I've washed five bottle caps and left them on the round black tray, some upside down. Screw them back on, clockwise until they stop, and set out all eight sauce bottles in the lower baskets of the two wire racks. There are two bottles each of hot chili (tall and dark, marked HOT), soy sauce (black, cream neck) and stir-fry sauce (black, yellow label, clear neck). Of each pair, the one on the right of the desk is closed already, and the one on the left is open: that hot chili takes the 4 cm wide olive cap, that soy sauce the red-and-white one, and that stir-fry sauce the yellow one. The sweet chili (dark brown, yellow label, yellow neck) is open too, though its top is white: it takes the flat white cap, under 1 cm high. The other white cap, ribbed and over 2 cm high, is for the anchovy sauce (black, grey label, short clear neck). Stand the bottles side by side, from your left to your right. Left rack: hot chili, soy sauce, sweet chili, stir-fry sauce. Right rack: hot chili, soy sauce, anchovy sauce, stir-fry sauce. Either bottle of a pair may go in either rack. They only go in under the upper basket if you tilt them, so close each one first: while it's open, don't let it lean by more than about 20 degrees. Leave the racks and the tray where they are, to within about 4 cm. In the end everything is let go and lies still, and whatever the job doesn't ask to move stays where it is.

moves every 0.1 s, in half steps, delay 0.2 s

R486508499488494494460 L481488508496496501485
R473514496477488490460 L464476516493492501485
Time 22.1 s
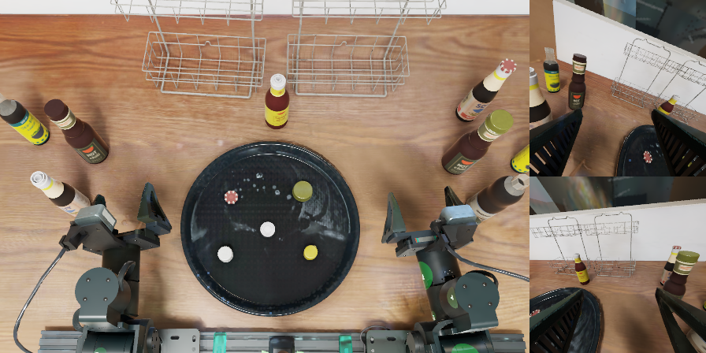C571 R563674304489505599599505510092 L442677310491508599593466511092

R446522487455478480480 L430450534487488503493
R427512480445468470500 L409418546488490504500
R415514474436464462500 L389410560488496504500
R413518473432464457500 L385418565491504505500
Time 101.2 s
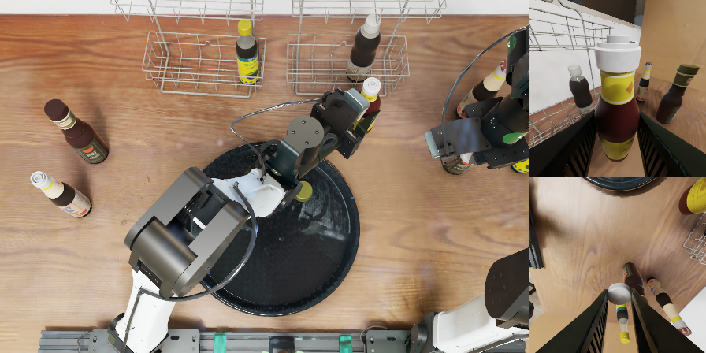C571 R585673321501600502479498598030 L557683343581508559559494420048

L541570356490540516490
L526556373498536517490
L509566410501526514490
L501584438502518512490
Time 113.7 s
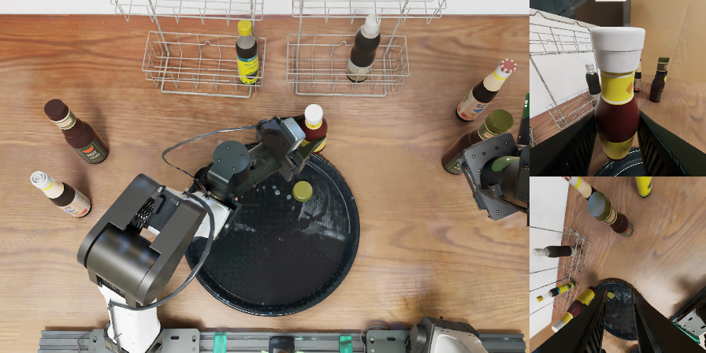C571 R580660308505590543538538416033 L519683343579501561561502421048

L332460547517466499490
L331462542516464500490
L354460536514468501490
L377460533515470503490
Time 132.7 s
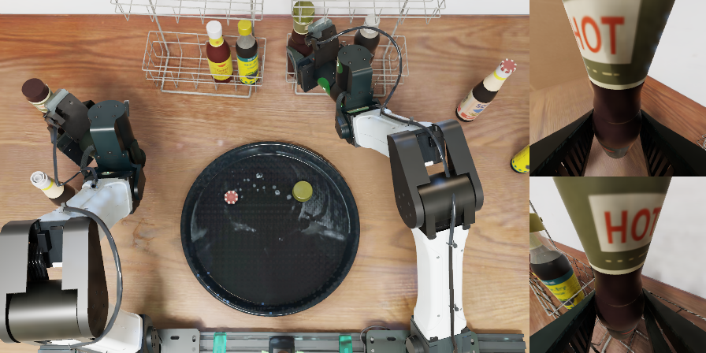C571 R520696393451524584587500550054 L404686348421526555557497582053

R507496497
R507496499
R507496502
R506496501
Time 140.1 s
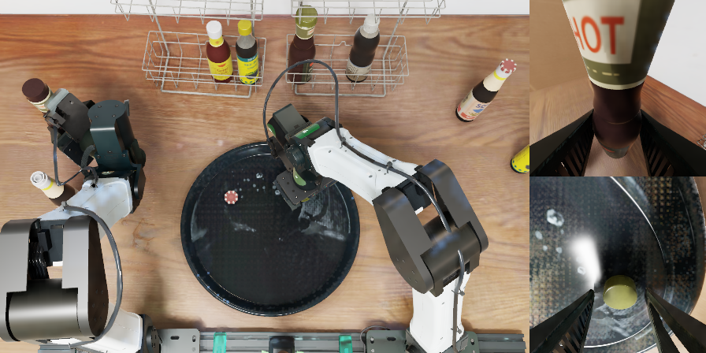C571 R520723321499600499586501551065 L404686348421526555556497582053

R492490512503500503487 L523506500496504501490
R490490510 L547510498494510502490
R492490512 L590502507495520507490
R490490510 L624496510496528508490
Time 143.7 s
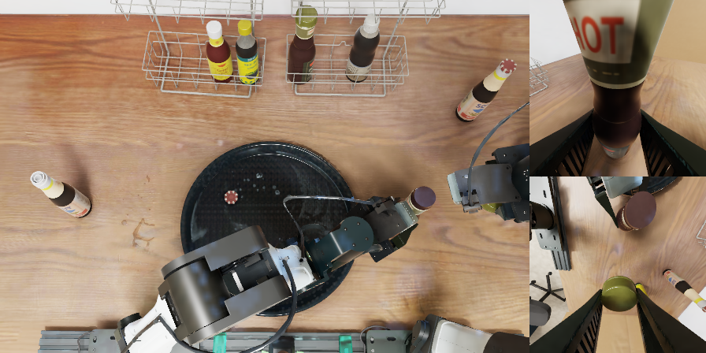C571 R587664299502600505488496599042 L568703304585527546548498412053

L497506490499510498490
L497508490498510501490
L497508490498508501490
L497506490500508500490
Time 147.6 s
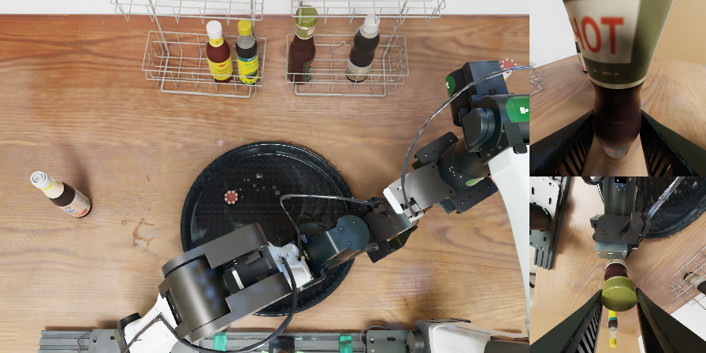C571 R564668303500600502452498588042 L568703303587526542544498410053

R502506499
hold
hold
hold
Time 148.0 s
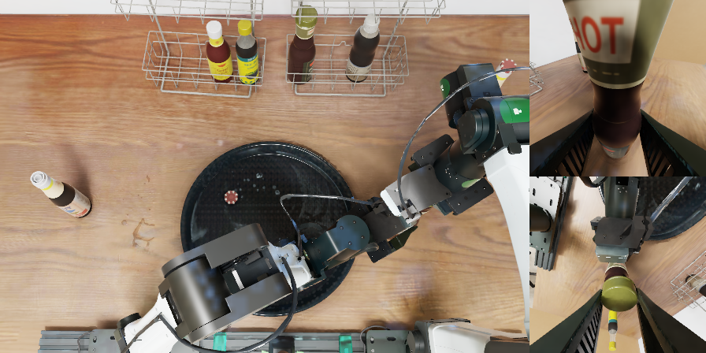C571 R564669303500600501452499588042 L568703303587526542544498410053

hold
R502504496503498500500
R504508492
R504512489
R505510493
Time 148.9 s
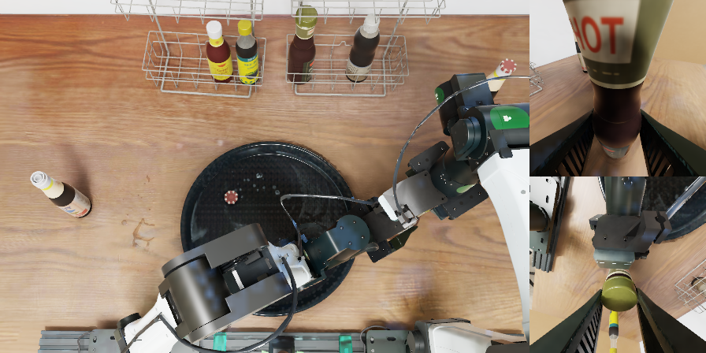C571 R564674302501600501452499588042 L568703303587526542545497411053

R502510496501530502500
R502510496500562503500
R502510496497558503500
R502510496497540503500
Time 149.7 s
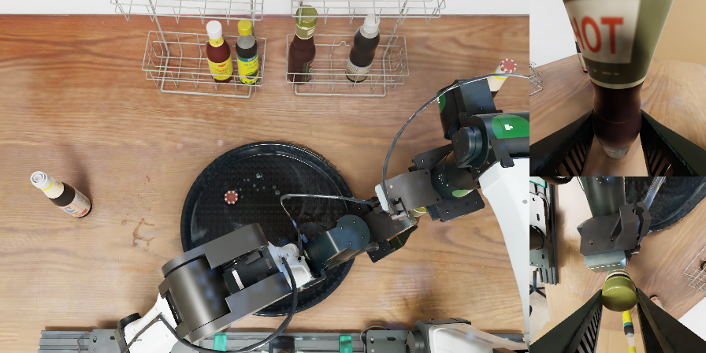C571 R564674302501600504466497594042 L568703303587526543545497411053

R502510496496498501500
R502510496497526503500
R502510496495570504500
R501510494497606505500
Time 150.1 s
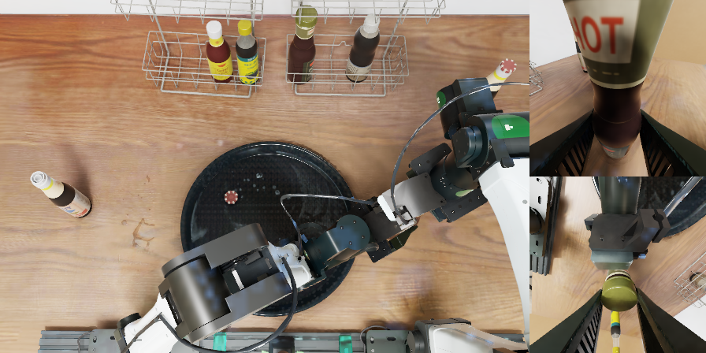C571 R564674302501600504461497592042 L568703303587526543545497411053

R501510494498634507500
R501510494498648507500
R501510494496658508500
R499510496496662508500
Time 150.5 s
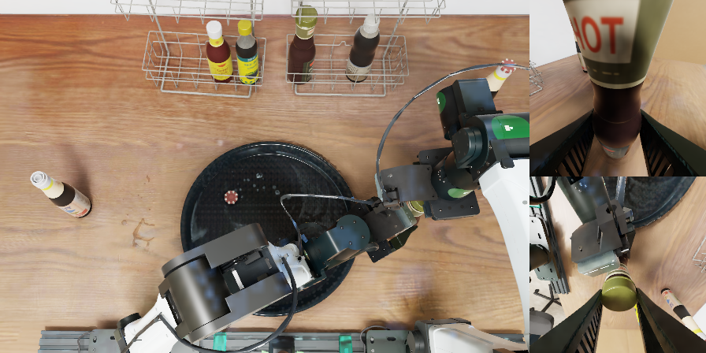C571 R565674302501600504520496598042 L568703303587526543545497411053

R500510497498664507500
R500504497498664507500
R500500500501662507500
R498498501502662506500
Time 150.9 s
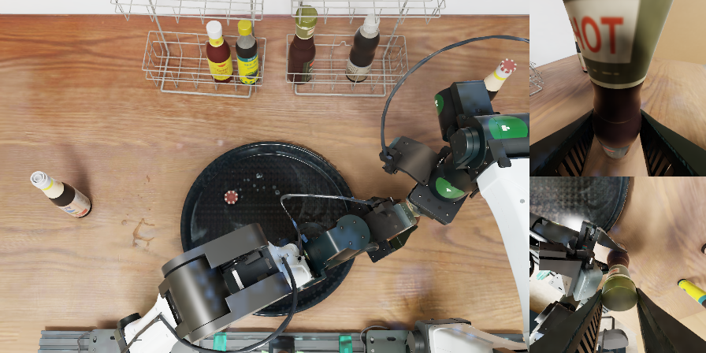C571 R565676302500600501583499556042 L568703303587526542545497411053

R499490506502662506500
R500484510505664506500
R499486511504664505500
R500488513503664503500
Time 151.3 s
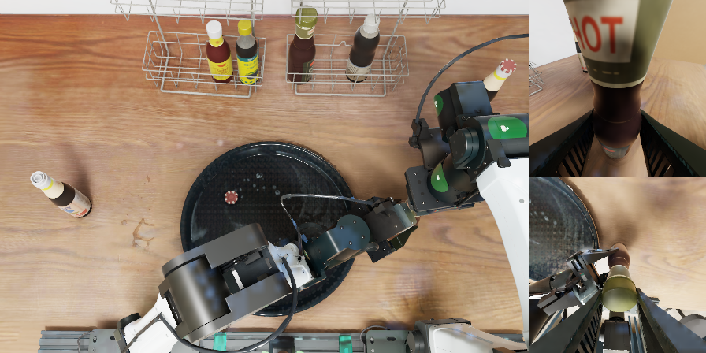C571 R565676301499600501598501482042 L569703303587526542544498410053

R500488513503664503500
R501486514504666505500
R503486513505668503500
R500484513505674506507 L498500504
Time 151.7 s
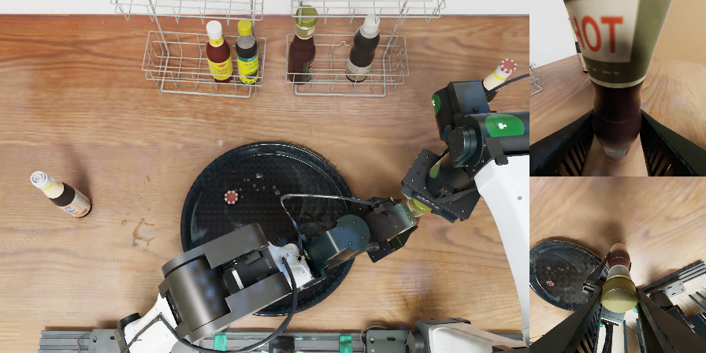C571 R565676301500600501568500426043 L569703302587526542543498410053

R497482513505664506500 L497500505
R496482514506650508500 L498500504
R496486511505620506500 L498500504
R495490507504594505500 L497500505
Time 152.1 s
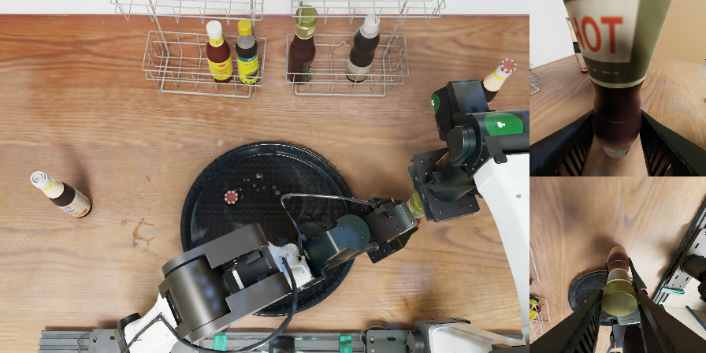C571 R566676301502600500502500400043 L569703302587526541543498410053

R495490507504560505500 L498500504
R496490508504538505500
R496490508504526505500
R498490507504522505500 L498500504
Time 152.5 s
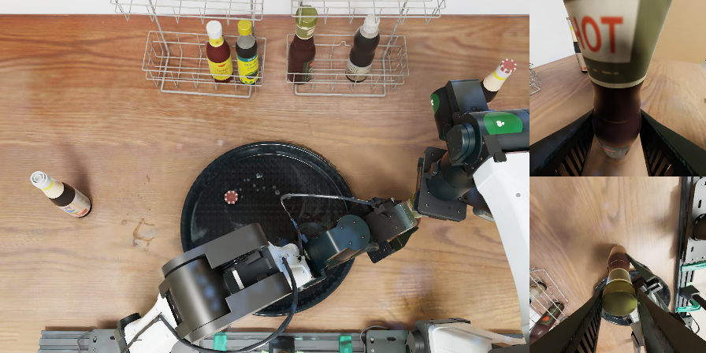C571 R566676300502600500470500405042 L569703302587526541543497410053

R498490507504518505500 L498500504
R497490505504516505500
R495490507503512503500
R495490507503510503500
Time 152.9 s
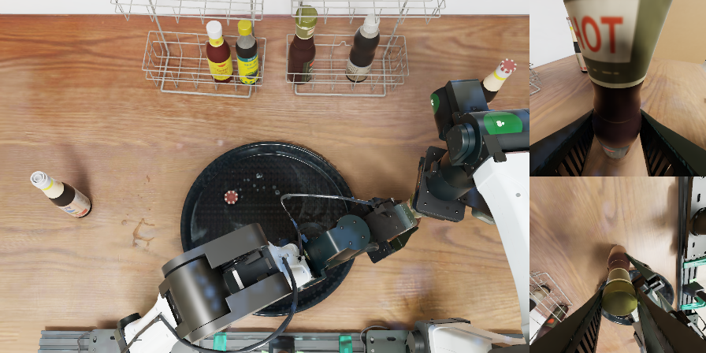C571 R566676300501600500465500406042 L569703302587526541543497410053

R496490508505506503500
R498490507505504503500
R498490504
R498490504
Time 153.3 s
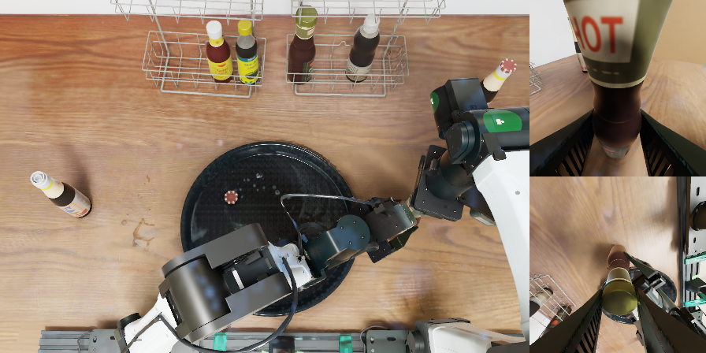C571 R565676301501600500462500407042 L569703302587526542544497410053

R498492504
R498492504
R498494501
R498494501 L500504497
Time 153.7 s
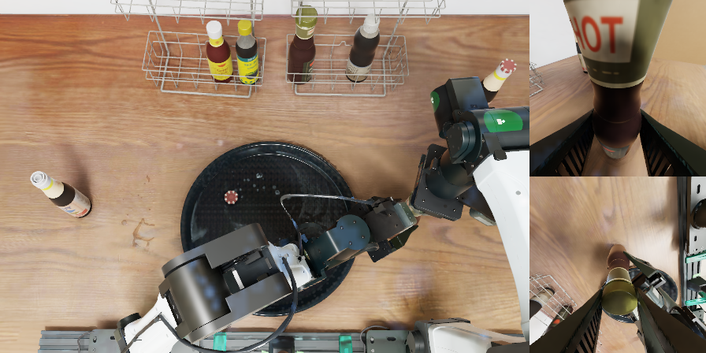C571 R565676301500600500461500408042 L569703303587525543545498411053

R500496500 L501504494
R500496500 L501504494
R500496500 L499504496
R500496500 L500504497
L499504496
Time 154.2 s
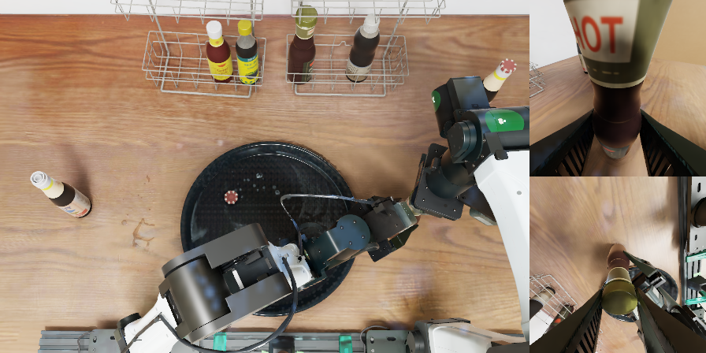C571 R565675301500600500461500408042 L569703303587525543545498411053

L501504494
L499504496
L500504497
L500504497
L501504494
R500496500502498499514 L501504494
L500504497
R503506495497498497496
R508526491488498494490
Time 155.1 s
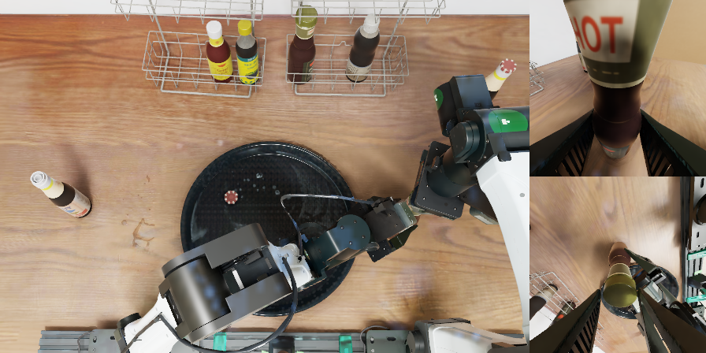C571 R564672302497600507461505408055 L568703303586526543545498411053

R508530491487498493495
R508530491487498493500
R507528489487498493500
R508526491489498493500
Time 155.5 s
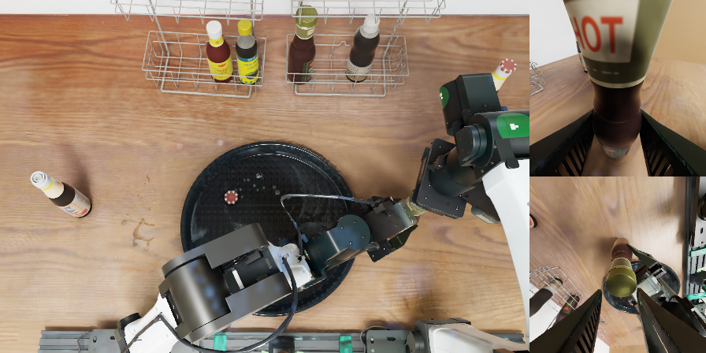C571 R564673302497600505461503408045 L568703303586526543545498411053

R506506498
R504496499
R503496500
R500496500
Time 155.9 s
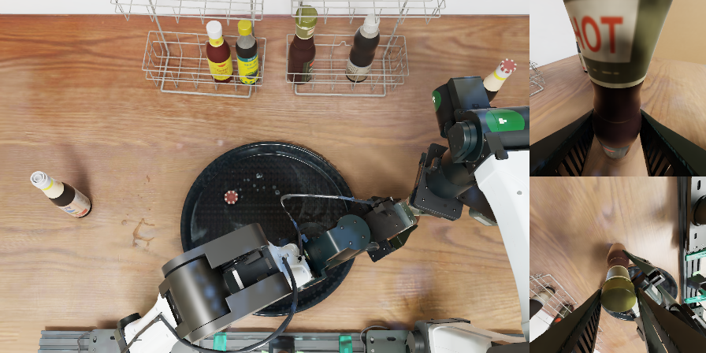C571 R565675301499600500461500408045 L568703303586526543545498411053

R500496500
R500496500
R500496500
hold
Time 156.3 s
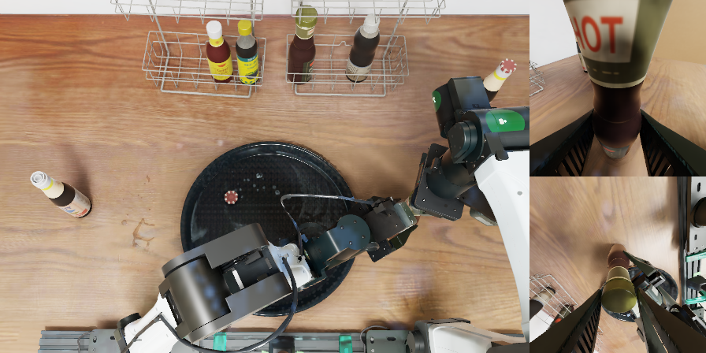C571 R565675301500600501461501408045 L568703303586526543545498411053

hold
hold
hold
hold
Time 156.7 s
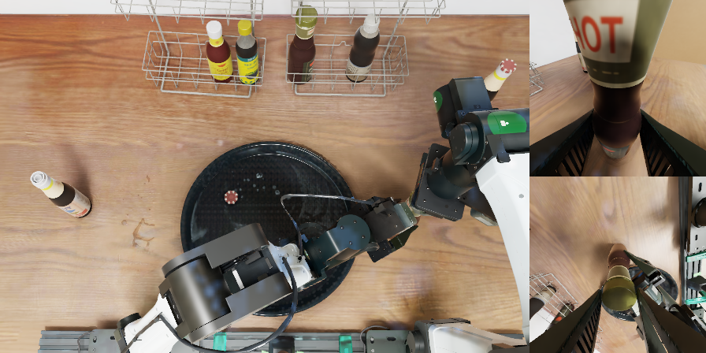C571 R565674301500600501461501408045 L569703303587526542544498410053

hold
R498478501
R500456500
R511434504504498499531
R521426506509496498531
R557430500522488490515 L497476503
R588432491532480482500 L498454501
R607440495537466470500 L496408501
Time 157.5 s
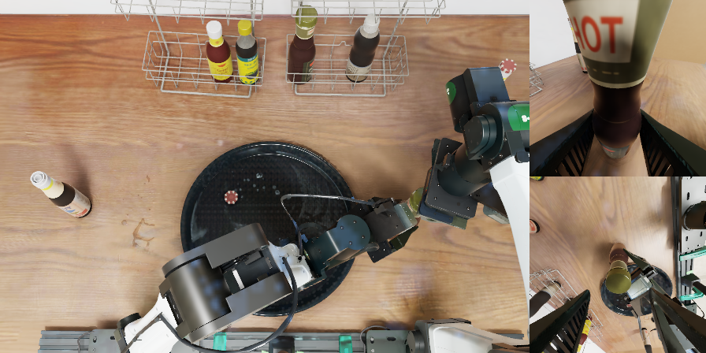C571 R568665300500600505463504407076 L569703302587526542544498410053

R610450506537456460500 L497364503501496494490
R603492538526444453500 L489344512506488485490
R596530558514436447500 L488326523514480473490
R585566583505426439500 L459330541521464465490
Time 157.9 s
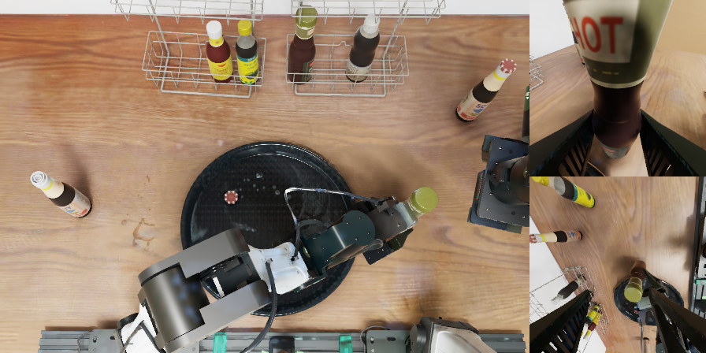C571 R585656302515593533480535409076 L565702301583540540544498410053

R577586595501420432500 L426350555522448467490
R568600597500420428500 L386380572520438468490
R563612596499422423500 L359400586520430468490
R552624589500426418500 L342408597520428468490
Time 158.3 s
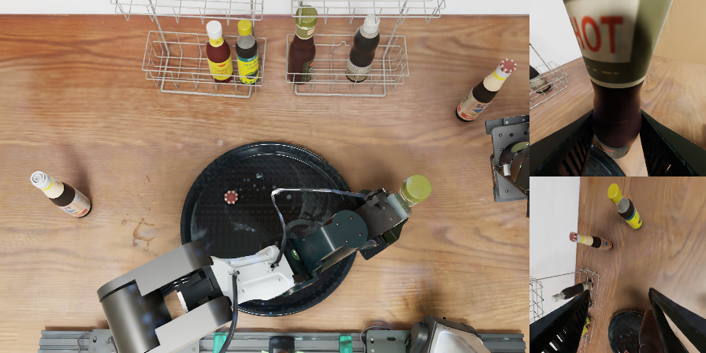C571 R598666322530578555527549417076 L556691305577531556558501419053

R542632584503428412500 L331412603522428470490
R531628570505434408500 L330412599522430470490
R521626560504438407500 L331416591523432471490
R510610551500448420500 L332420585523434471490
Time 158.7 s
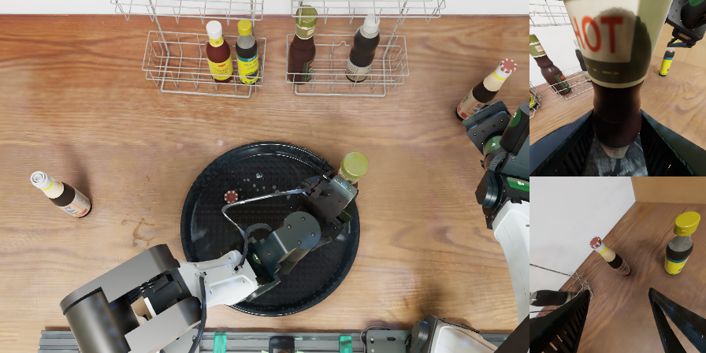C571 R608683343540542582577534445076 L527689321553522582583502445053

R504600546494456433500 L332424582521436472490
R503574542490470459500 L331428578520438474490
R504554540488480479500 L332426575521440475490
R504522533495488491500 L333426571521442475490
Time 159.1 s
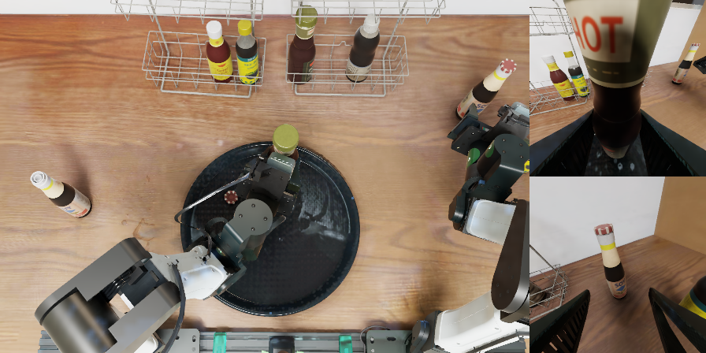C571 R609696349536528589591508460076 L503688333530517594595501470053

R505492532503492495500 L334426568522442477490
R505490522503494497500 L337424568522442477490
R505494519503494500500 L338424570524442478490
R504494517 L343424579523442481490
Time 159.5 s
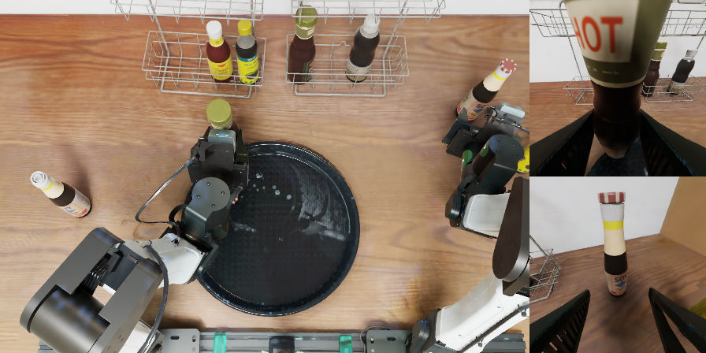C571 R609699351535530589593503463076 L476687344501514599600498499053

R504494517 L351424590523440481490
R503498513 L379426596525450483490
R501504507 L401426593524460485490
R500506503 L434426577524474488490
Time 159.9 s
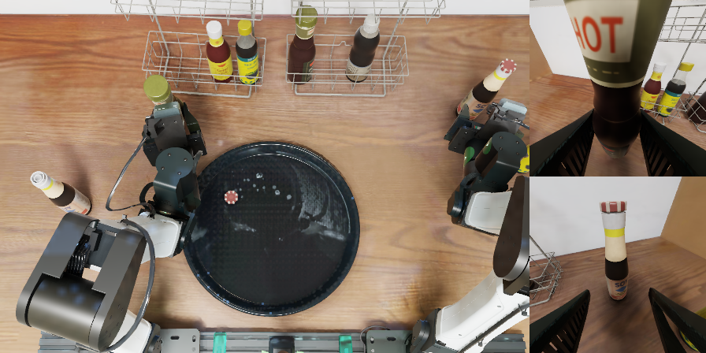C571 R610698353533528590594503465076 L451686356473513595596494528053

L455426562524484491490
L476426540525490493490
L486428527523494494490
L491428520523494494490
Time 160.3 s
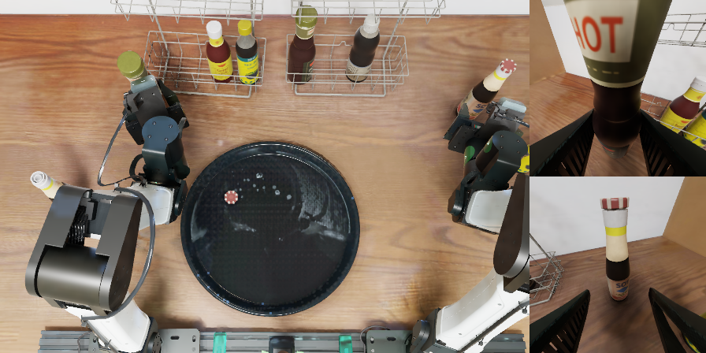C571 R610698353532529590594503466076 L443686365464513592593492537053

L492426519523494494490
L492426519523494494490
L491426518523494494490
L490436513521496494490
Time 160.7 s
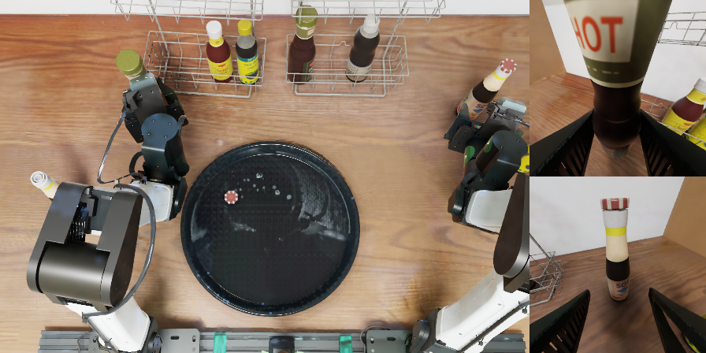C571 R610698353532529590594503466076 L444684367464512593593491537053

L491452505515496496490
L492464499510496497490
L496470498509498498490
L499474498507498499490
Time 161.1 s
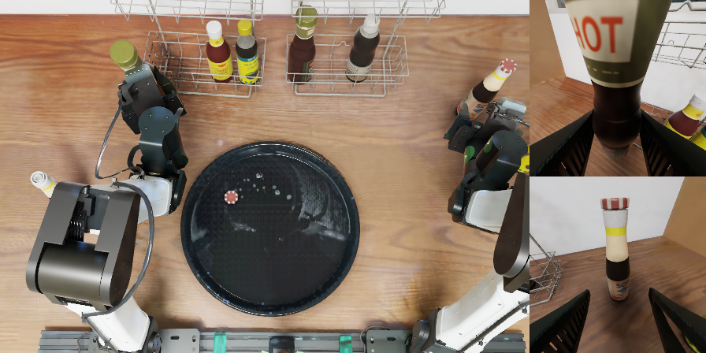C571 R610698353532529590594503466076 L443680368463508593592488538053

L500484500
L500496500
hold
hold
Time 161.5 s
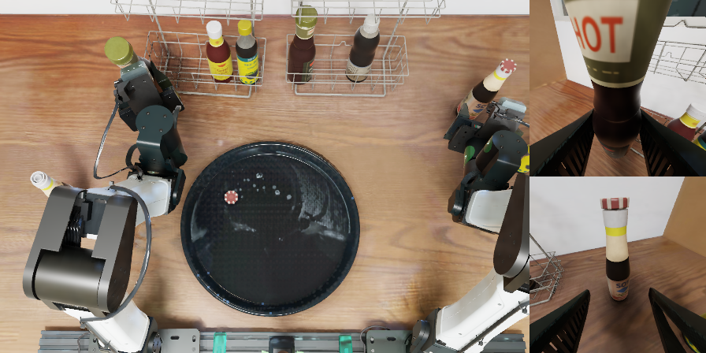C571 R610698353532529590594503466076 L442677368462505592591486538053

hold
R505506516 L500500516504502499490
R508510532 L498500532512502498490
R514516546 L500504554520500499490
R514516553 L501532568517502499490
R512514547502500499484 L506562570513502503490
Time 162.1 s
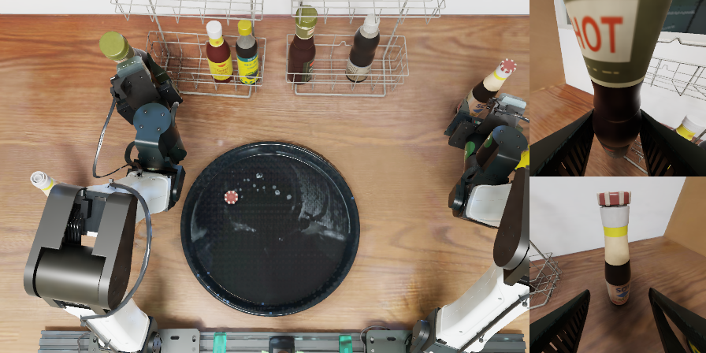C571 R611700358532529590594503466076 L441669372461493592590478537053

R510512538502500499484 L506570567513502503490
R506508526500500500492 L507568553508502504490
R503504523 L507568541501502504490
R501500514 L507566531497502505490
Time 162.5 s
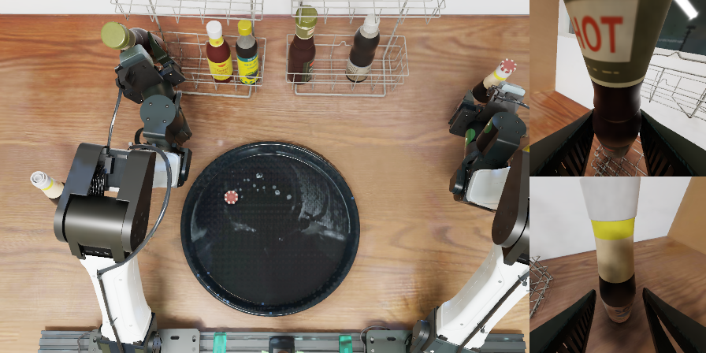C571 R614702365532529590594503466060 L442673383460479589589470533053

R499502508 L506568529497502505490
R497504503 L504574527492502506490
R496502501 L505578525489504506490
R496502501 L503578523488504507490
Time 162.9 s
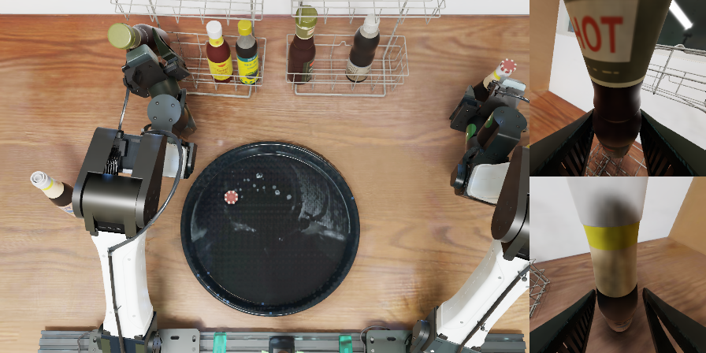C571 R615702366532529590594503466060 L442677387460476588589468532053

R496502501 L506576523488504507490
R496502501 L506576523488504507490
L508574522488504507490
L508576519488504507490
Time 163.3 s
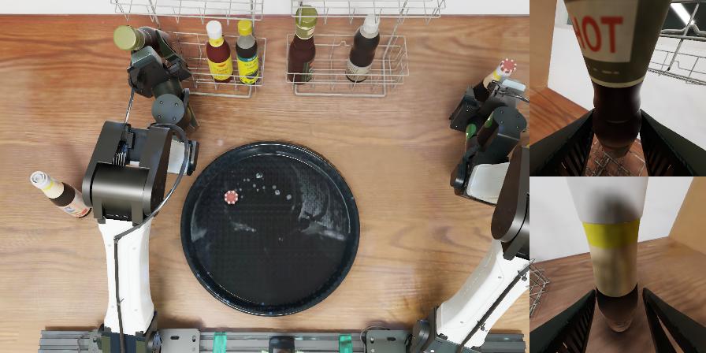C571 R615703366532529590594503466060 L442684391459477588589469533053

L508580516488504507490
L506572511477504506490
L505564506465504508490
L506542511462504507490
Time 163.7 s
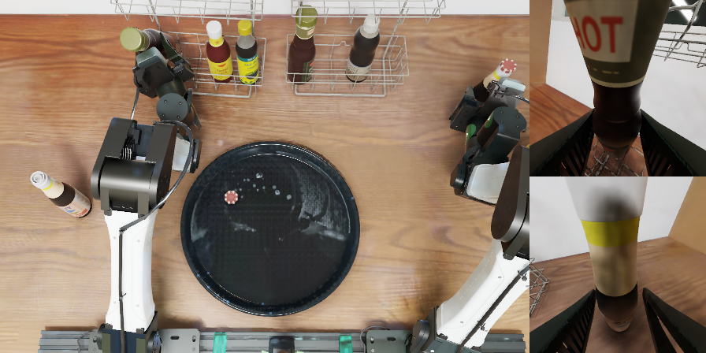C571 R615703366532529590594503465060 L443689393459480589589471534053

L506508513471506506490
L504478512480506504490
L506480513477506503490
L505486516476504502490
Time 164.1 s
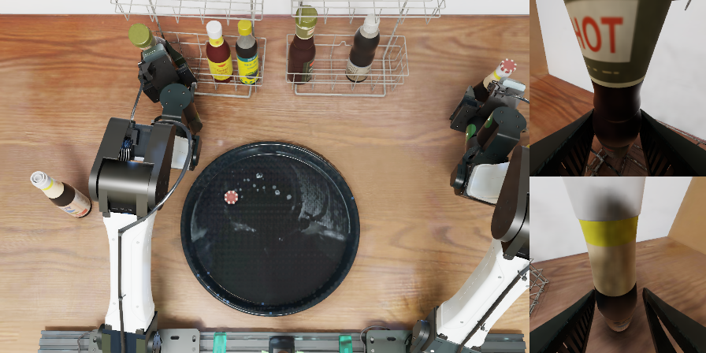C571 R615703366533529590594503465060 L443697395460498592590482539053

L507482518477504500490
L507478518480504501490
L505478516480504501490
L504478515479504499490
